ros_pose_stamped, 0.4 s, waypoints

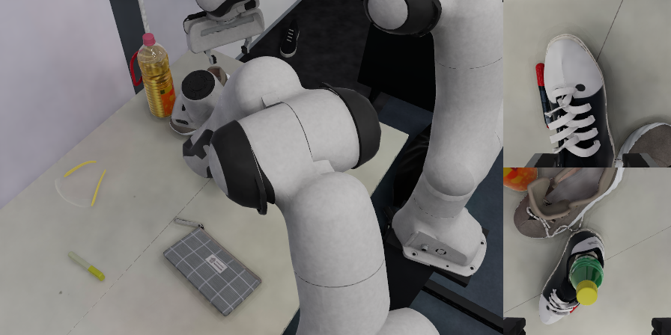R 607 -296 289, -18 11 -98, -50 -87 0, 78. L 543 -146 172, 17 -36 -92, 93 35 3, 40. Camera 26 467 1043, 34 -51 -79, -83 -55 -1
right_pose: {position: {x: 0.6070, y: -0.2964, z: 0.2892}, orientation: {x: -0.960, y: 0.258, z: 0.101, w: 0.029}}
right_gripper: {position: 0.0778}
left_pose: {position: {x: 0.5433, y: -0.1456, z: 0.1719}, orientation: {x: 0.559, y: 0.803, z: -0.103, w: 0.177}}
left_gripper: {position: 0.0396}

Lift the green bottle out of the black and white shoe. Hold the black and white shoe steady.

right_pose: {position: {x: 0.6077, y: -0.2968, z: 0.2897}, orientation: {x: -0.960, y: 0.258, z: 0.101, w: 0.030}}
right_gripper: {position: 0.0780}
left_pose: {position: {x: 0.5383, y: -0.1891, z: 0.1662}, orientation: {x: 0.475, y: 0.852, z: -0.111, w: 0.189}}
left_gripper: {position: 0.0393}
